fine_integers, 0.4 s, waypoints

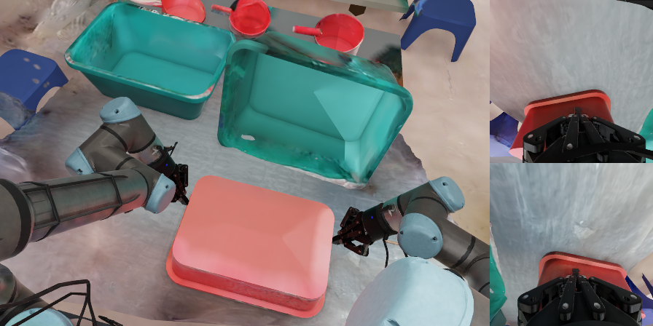R 408 -226 73, -13 48 -87, -96 -26 0, 1. L 406 187 76, -13 -48 -87, 97 -25 0, 0. Camera -6 1 956, 55 6 -84, 24 -97 9
40798,-22554,7289,-21972,16746,5896,54,40591,18715,7591,21857,16893,-5852,0

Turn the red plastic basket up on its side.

40707,-22212,7279,-21936,16810,5882,0,40634,18390,7560,21873,16878,-5846,0
